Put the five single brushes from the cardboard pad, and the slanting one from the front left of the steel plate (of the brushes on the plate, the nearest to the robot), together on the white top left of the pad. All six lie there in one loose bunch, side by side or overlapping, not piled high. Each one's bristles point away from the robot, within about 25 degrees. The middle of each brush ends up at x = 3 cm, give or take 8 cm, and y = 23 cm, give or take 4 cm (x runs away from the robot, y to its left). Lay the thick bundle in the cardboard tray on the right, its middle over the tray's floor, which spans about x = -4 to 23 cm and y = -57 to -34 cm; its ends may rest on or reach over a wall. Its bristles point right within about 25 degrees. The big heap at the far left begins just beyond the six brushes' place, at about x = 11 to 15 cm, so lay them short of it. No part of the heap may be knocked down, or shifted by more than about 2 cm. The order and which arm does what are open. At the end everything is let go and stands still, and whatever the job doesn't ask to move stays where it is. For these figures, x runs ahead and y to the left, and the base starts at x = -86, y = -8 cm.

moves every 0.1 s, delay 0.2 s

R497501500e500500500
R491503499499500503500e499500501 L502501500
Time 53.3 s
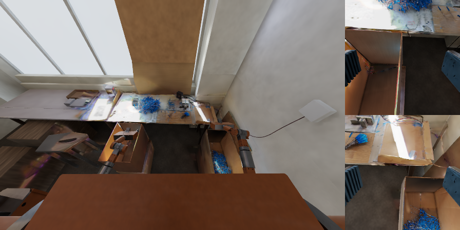C548 R602686390502566575600498499088e604651257 L405696374500564577600499501088e401654239 E500548

R481504498498500506500e497500502 L502501500
R471505498497501508500e496500504
R462507497496501509500e494500506
R454507495495500511500e493499507
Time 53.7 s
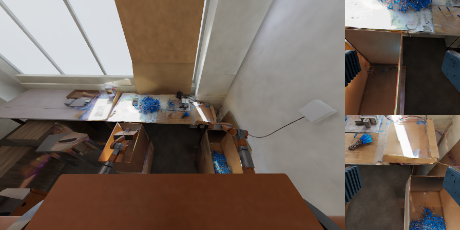C548 R596687390499567574600504498088e603651258 L405696374500564577600499501088e401654239 E500548

R447508492493501513500e493499508
R442509489492501513500e492499509
R438509485491501513500e492499510
R436509481489502514500e491498510
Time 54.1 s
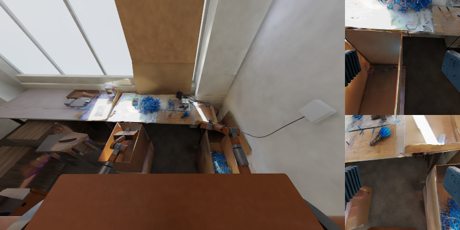C548 R576690387488573568598521495088e601651261 L405696374500564577600499501088e401654239 E500548

R435510477488503513500e490498511
R436510472487504512500e490497512
R438510467485504510500e490497513
R441510465485504508500e490496514
